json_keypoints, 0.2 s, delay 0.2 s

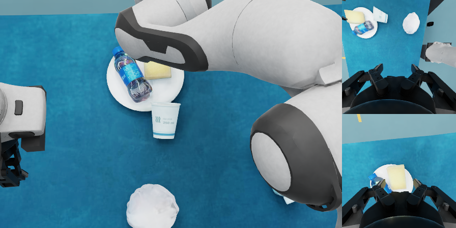R 622 -13 97, 0 0 -100, -15 -99 1, 85. L 326 247 303, -3 0 -100, -100 2 3, 85. Camera 130 8 995, 32 -3 -95, -10 -99 0
{"right": {"points": [622.6, -12.7, 216.7, 630.1, 38.6, 96.4, 613.9, -65.1, 96.9]}, "left": {"points": [329.8, 246.9, 423.3, 273.8, 248.4, 304.9, 378.7, 245.9, 301.8]}}

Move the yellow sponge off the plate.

{"right": {"points": [630.4, -5.3, 209.7, 632.5, 47.2, 89.7, 626.2, -57.5, 89.6]}}
